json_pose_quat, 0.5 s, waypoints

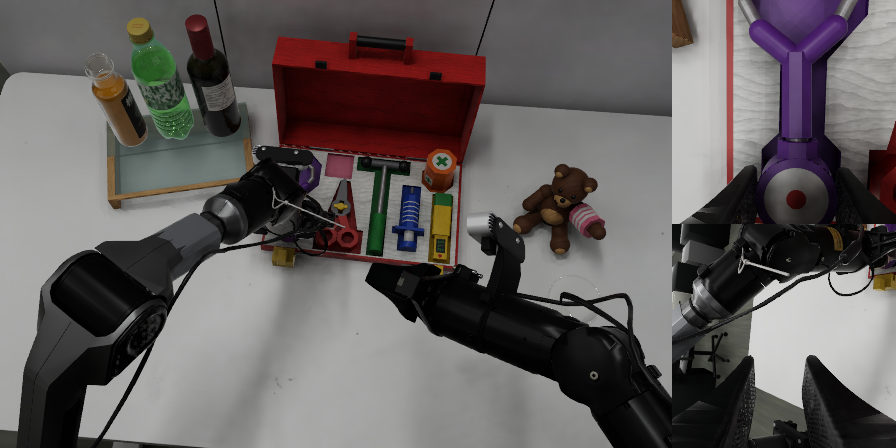R 245 -48 319, 43 78 -45, 10 -54 -84, 24. L 421 93 39, 23 0 -97, -1 -100 -1, 38. Camera 4 -22 954, 42 4 -91, 10 -99 0
{"right": {"position": [0.245, -0.048, 0.319], "rotation": [0.475, -0.850, 0.063, -0.219], "gripper": 0.024}, "left": {"position": [0.421, 0.093, 0.039], "rotation": [0.003, -0.993, 0.006, -0.118], "gripper": 0.038}}

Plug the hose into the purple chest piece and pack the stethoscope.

{"left": {"position": [0.428, 0.092, 0.041], "rotation": [0.002, -0.991, 0.006, -0.135], "gripper": 0.000}}
